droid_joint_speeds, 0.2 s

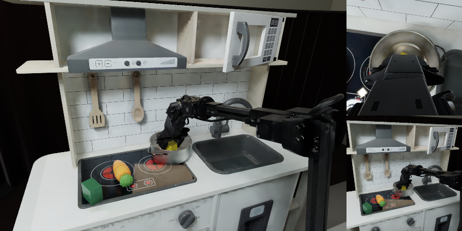R joints 9 12 -1 -3 53 4, 408 56 40, 44 4 -90, 10 -100 1, 38. Camera -104 287 356, 84 -39 -37, -41 -91 3

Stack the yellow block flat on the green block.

[0.01, -0.01, -0.04, -0.02, 0.05, 0.05, 1.00]
